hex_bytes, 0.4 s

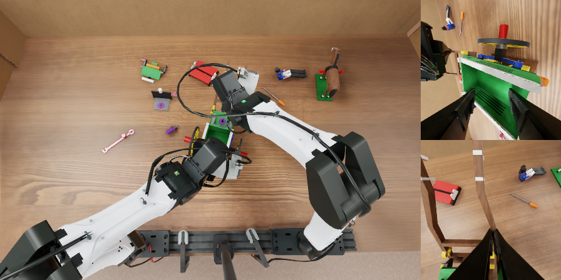R 99 681 368, 18 78 61, 96 0 -28, 7. L 2 674 198, 25 77 58, -13 62 -77, 56. Camera 791, 0 95 32, 100 0 0

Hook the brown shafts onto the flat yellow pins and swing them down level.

7BF7F67C2800800800FFF800800800800800800653
